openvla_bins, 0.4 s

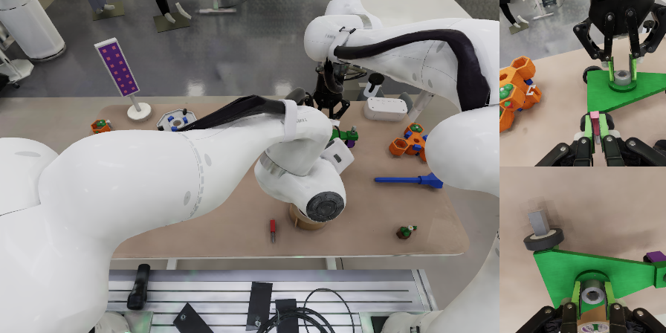R 234 -131 843, 0 83 56, 96 16 -24, 30. L 168 -66 776, 10 -41 91, 99 11 -6, 10. Camera 721, -2 -56 -83

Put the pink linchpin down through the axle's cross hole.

128 128 128 128 128 128 0 129 129 129 129 129 130 0
